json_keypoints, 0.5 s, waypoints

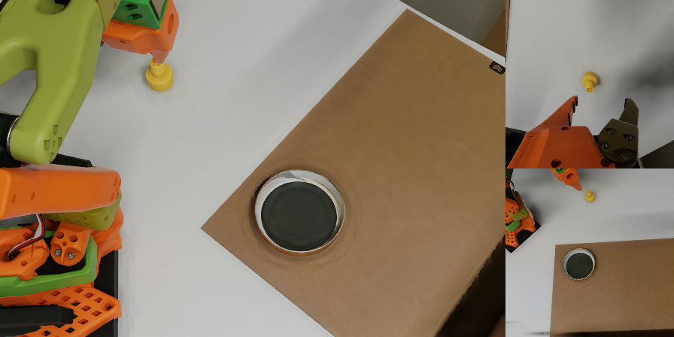R 51 167 79, 8 23 -97, -95 33 0, 50. Camera 119 -178 536, 3 45 -89, 100 -8 -1
{"arm": {"points": [42.0, 139.5, 195.2, 84.6, 156.0, 78.8, 18.3, 178.9, 78.9]}}

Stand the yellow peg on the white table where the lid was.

{"arm": {"points": [41.5, 133.9, 203.3, 85.6, 150.8, 87.2, 17.1, 174.7, 87.3]}}
